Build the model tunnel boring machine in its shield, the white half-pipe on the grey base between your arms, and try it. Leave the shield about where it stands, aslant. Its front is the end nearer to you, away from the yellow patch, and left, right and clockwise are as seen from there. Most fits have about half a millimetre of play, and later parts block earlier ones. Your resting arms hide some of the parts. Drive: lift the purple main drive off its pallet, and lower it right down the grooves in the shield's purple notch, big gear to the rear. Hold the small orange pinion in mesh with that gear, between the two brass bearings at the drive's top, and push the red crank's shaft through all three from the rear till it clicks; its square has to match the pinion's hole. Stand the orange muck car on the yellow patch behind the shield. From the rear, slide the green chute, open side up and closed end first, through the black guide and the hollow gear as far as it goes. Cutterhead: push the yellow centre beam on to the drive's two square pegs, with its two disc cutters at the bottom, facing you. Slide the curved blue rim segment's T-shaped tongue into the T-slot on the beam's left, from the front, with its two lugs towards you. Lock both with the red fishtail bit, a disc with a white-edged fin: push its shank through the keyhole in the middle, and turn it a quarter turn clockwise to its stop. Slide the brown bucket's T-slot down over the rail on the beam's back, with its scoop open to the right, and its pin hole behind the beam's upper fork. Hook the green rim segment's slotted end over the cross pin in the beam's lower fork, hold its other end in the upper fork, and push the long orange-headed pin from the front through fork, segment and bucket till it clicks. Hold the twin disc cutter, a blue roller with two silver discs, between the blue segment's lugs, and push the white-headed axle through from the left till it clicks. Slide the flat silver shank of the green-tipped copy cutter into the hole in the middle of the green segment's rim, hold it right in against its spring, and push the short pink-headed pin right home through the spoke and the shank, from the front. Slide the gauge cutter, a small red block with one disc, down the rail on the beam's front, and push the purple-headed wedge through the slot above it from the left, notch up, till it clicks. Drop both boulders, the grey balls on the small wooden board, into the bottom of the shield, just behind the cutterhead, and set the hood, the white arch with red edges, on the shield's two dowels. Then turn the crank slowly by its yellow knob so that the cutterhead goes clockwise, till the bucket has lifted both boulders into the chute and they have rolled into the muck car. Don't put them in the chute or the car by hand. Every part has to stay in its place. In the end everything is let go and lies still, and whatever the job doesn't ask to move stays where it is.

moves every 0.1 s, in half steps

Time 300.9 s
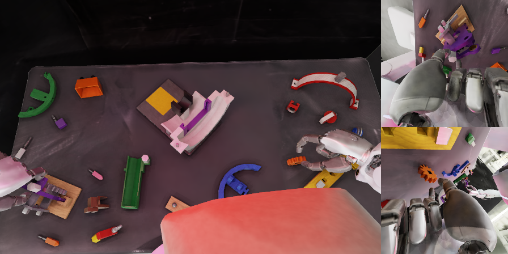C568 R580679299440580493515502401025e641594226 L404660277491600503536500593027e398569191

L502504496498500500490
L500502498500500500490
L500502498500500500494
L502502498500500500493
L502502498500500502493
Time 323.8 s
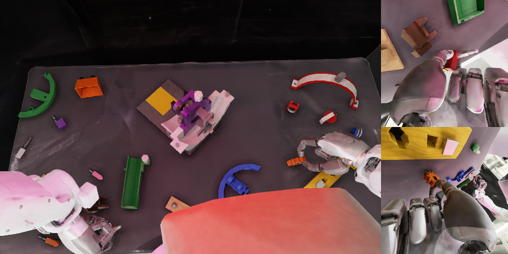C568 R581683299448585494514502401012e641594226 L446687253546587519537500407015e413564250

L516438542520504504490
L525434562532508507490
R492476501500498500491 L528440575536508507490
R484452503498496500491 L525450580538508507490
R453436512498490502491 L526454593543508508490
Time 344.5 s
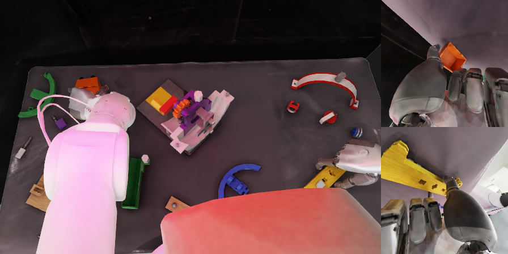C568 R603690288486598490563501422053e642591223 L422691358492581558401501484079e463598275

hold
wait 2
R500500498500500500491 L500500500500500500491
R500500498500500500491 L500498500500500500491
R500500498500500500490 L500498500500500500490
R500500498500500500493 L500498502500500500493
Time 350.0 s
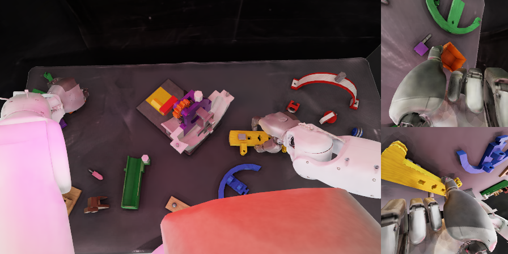C568 R553689317482598502498501400043e625600254 L404683351448570549568500573070e443586273

hold
hold
hold
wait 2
R500500500500500500514 L500502500500500500514
hold
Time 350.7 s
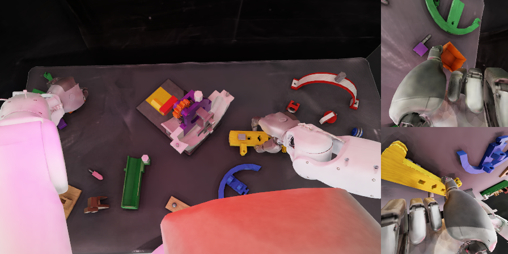C568 R553689317482598502498502400047e625600254 L404683351448570549568499574074e442585273

R502500500500500500509 L498500500500500500509
R504500498 L496498502
R504482498 L500482502e486480495
R502464500 L506466501e488460497
R517448516502504504500 L506456503501486494500
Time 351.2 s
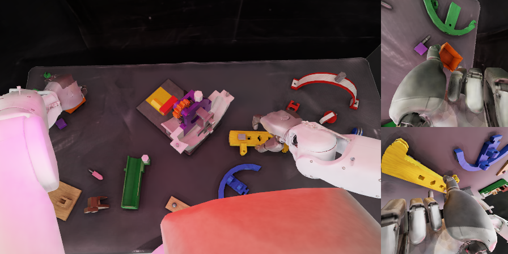C568 R554684317481598502498502400052e627598252 L404678351447570547566499575079e441580272

R530438527503508510500 L508456503501474488500
R550432549506518519500 L504466500502460482500
R567432566510526523500 L500478498502448480500
R574436573512530525500 L501486494500444478493
R576440573512530525500 L499490494500440474493
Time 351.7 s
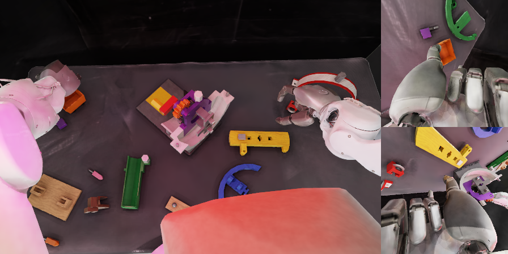C568 R569667332464592516477507403052e633594244 L405672350445580523525490596077e439571271

R578440573512530525500 L499496494502438472487
R576440573514530525500 L499500494502438472490
R576442573516530525500 L498504496500438472500
R576444571514528527500 L496508496500438472500
R571446566514526525500 L497514494500438474500
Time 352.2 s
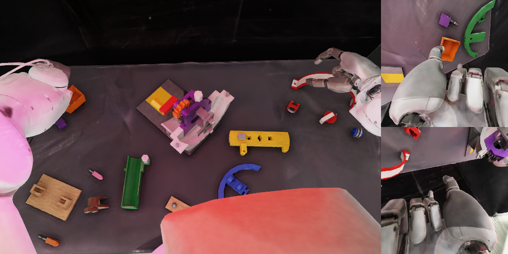C568 R589650352450578539449510415052e635593241 L405672348463593495463490593064e435572269

R563450562514526521500 L497516494500440474500
R550462549511522517500 L497520494500448476500
R539470538509516515500 L496522496500452478500
R522484520505508508500 L498530498501466486500
R509494509 L500536500501482492500
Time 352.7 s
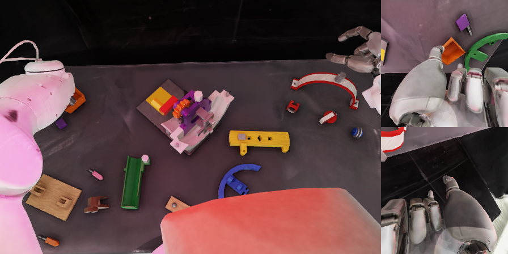C568 R600642363448567553436510424052e634594243 L405678348486598485428500569064e434580269

R502498504 L502520500498492496500
L500504500
hold
hold
hold
L502510500
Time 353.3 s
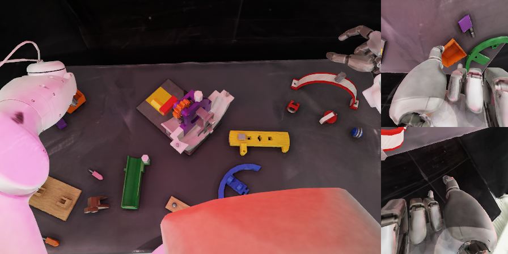C568 R600642363448567553436510424052e634594243 L405680348487598484426501568064e435584270

L502520500
L502520500
L504516502
L502510502
L502508500
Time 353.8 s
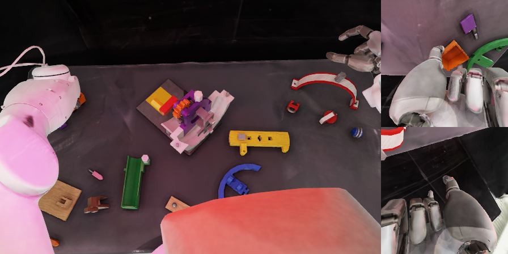C568 R600642363448567553436510424052e634594243 L406684348487598484426501567064e436587270

L502504500500500500490
L502502500500500500490
L502500502502500500490
L502500502502500500493
L502500502500500498490
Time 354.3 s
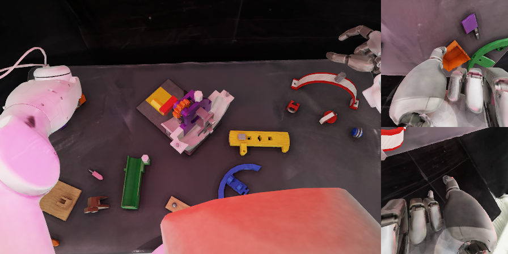C568 R600642363448567553436510424052e634594243 L406685348487598485426501567052e436588270

L502502500500500500491
L500502500500500500491
hold
hold
hold
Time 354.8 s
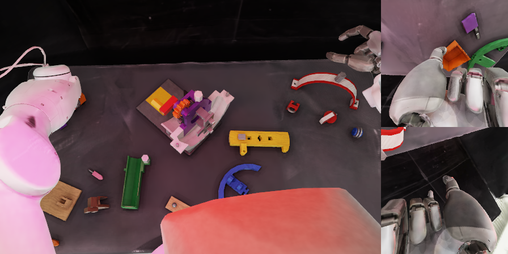C568 R600642363448567553436510424052e634594243 L406685349488598485426501567052e436587270

hold
L506482501500504500490
L512464501500508500490
L536462507502524500490
L561470509502540498490
L579476511500550498490
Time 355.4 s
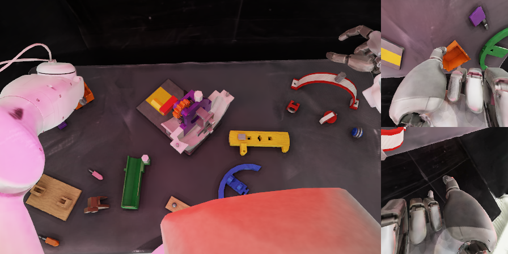C568 R600642363448567553436510424052e634594243 L417678349485598487444502583052e436577270

L587480512502556498490
L597484510502560498490
L600484509504562498490
L600486507504562498490
L598486506504562500490
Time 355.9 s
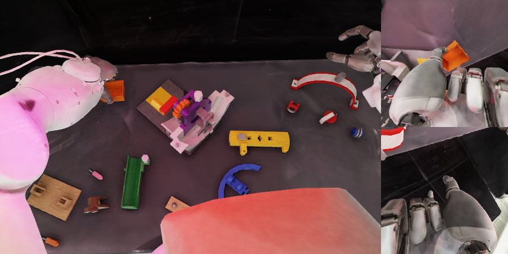C568 R600642363448567553436510424052e634594243 L443674351483599500499500600052e441570271

L600488507506564501490
L600490505506562499490
L600492503506562499490
L598494503508562501490
L584506499506552501490
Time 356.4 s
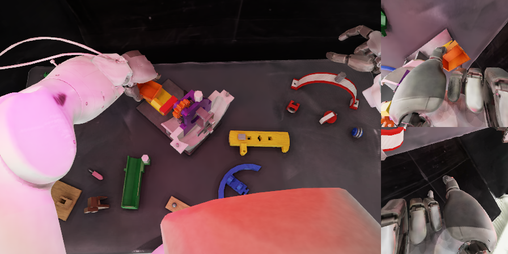C568 R600642363448567553436510424052e634594243 L469673352487598515554494584052e449571274

L572514498504542500490
L540530499502524500490
L512542501502508500490
L500526500
L500504500
